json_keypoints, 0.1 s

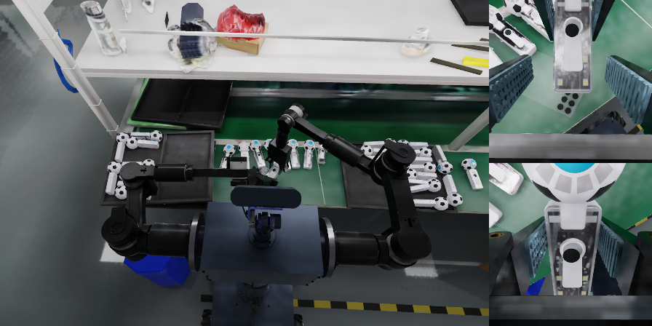R 445 -80 163, 0 0 -100, -57 -82 0, 41. L 395 -42 185, 51 -35 -79, -57 -82 0, 67. Camera -199 33 1321, 50 3 -86, 5 -100 -1
{"right": {"points": [445.2, -80.9, 283.5, 462.1, -55.1, 163.5, 427.4, -105.7, 163.5]}, "left": {"points": [333.9, 0.1, 279.6, 369.9, -77.7, 185.0, 419.2, -6.1, 184.9]}}

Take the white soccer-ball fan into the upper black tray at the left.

{"right": {"points": [445.1, -80.8, 283.5, 459.2, -59.1, 163.5, 430.1, -101.6, 163.5]}, "left": {"points": [336.0, -1.6, 273.5, 371.8, -79.5, 179.1, 421.2, -8.5, 178.8]}}
